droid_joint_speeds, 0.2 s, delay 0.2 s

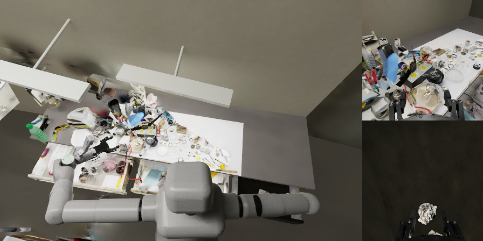R joints 8 74 -88 -58 28 -25 16, 91 -554 -167, 10 21 -97, 91 -41 1, 43. L joints -5 93 38 -74 -84 -25 -65, 406 428 204, 58 -75 -31, -79 -61 0, 68. Camera -112 37 1357, 50 -1 -87, -3 -100 0

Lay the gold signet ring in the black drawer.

[0.00, 0.88, 0.05, -1.24, 0.55, 0.38, -0.15, 0.38, 0.00, 0.00, 0.00, 0.00, 0.00, 0.00, 0.00, 0.01]
